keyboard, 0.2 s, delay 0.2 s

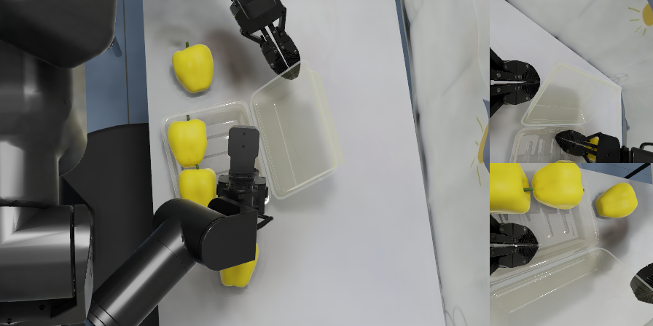R -1 1329 350, 3 86 51, 100 0 -5, 0. L 81 1239 514, 46 66 -59, -87 20 -46, 0. Camera 1347, 0 96 27, 100 0 0

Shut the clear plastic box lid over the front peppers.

R> a1 s1 L> a23 r12 s7 k1 e2 j2
